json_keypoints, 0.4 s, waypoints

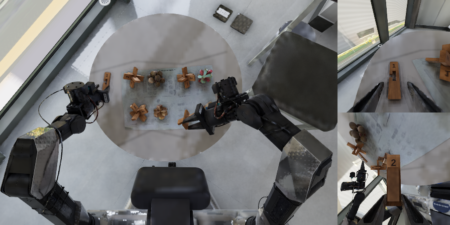R 348 -55 578, -20 77 -60, -64 -57 -52, 25. L 520 304 470, 71 -8 -70, -10 -100 1, 45. Camera 302 0 1161, 15 2 -99, 0 -100 -2
{"right": {"points": [371.8, -148.1, 650.6, 362.4, -42.5, 590.1, 333.9, -67.9, 566.8]}, "left": {"points": [434.5, 313.1, 553.7, 516.6, 271.4, 470.2, 523.1, 336.3, 469.6]}}

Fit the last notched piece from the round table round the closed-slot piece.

{"right": {"points": [371.0, -148.3, 651.6, 354.1, -49.7, 584.5, 341.5, -61.1, 574.0]}, "left": {"points": [433.7, 315.3, 530.3, 515.6, 274.7, 446.0, 521.1, 340.0, 445.3]}}
